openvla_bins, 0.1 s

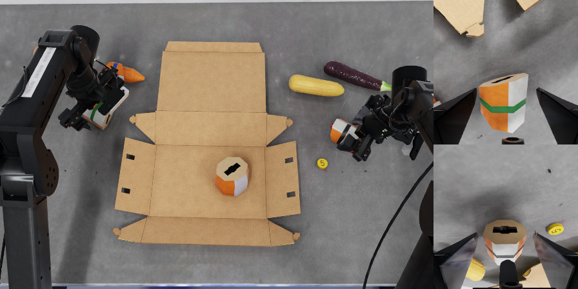R 296 -22 926, -36 22 91, -55 74 -39, 74. L -273 -72 956, 3 44 90, -58 74 -34, 81. Camera 848, -1 -46 -89

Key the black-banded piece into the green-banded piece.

127 129 130 128 128 128 213 128 129 130 127 128 129 234
